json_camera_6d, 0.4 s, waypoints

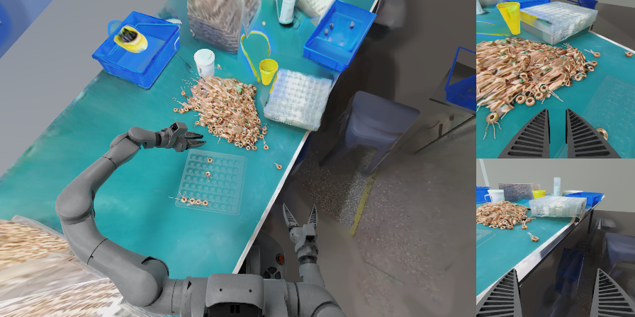R 266 210 1109, 4 -68 73, 100 3 -2, 119. L -174 -90 1216, 64 -5 76, 48 80 -35, 27. Camera 1143, 1 -42 -91
{"right": {"position": [0.266, 0.210, 1.109], "rotation": [0.007, -0.732, -0.681, 0.999, 0.030, -0.023], "gripper": 0.119}, "left": {"position": [-0.174, -0.090, 1.216], "rotation": [0.595, -0.595, -0.540, 0.481, 0.802, -0.355], "gripper": 0.027}}

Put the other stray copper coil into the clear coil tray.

{"right": {"position": [0.266, 0.210, 1.109], "rotation": [0.007, -0.732, -0.681, 0.999, 0.030, -0.023], "gripper": 0.119}, "left": {"position": [-0.227, -0.187, 1.293], "rotation": [0.397, -0.741, -0.542, 0.747, 0.604, -0.279], "gripper": 0.028}}
